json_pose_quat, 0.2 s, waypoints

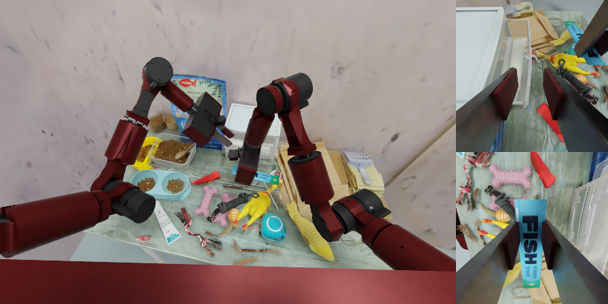R 462 -24 170, 8 14 -99, 98 -19 5, 24. L 573 23 191, -13 -70 -71, -98 19 0, 30. Base. Head 0 52. Camera 96 3 725, 62 3 -78, 3 -100 -1
{"right": {"position": [0.462, -0.024, 0.170], "rotation": [0.029, -0.769, -0.634, -0.075], "gripper": 0.024}, "left": {"position": [0.573, 0.023, 0.191], "rotation": [0.295, 0.589, -0.711, 0.246], "gripper": 0.030}, "base": [0.000, 0.000, 0.000], "head": [0.000, 0.906]}

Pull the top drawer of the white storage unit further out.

{"right": {"position": [0.452, -0.052, 0.197], "rotation": [0.039, -0.770, -0.634, -0.056], "gripper": 0.013}, "left": {"position": [0.520, 0.017, 0.174], "rotation": [0.291, 0.594, -0.708, 0.246], "gripper": 0.029}, "head": [0.000, 0.905]}
